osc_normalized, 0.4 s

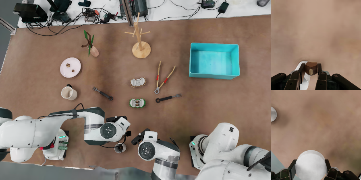R -25 -194 167, 0 0 -100, 65 -76 0, 60. L 41 -8 154, -3 2 -100, 17 -99 -2, 29. Camera 31 -244 1247, 27 15 -95, 4 -99 -14

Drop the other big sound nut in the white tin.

[0.000, 0.000, 0.000, 0.000, 0.000, 0.000, 0.54, -0.280, 0.050, 0.014, 0.006, 0.000, -0.004, 1.00]
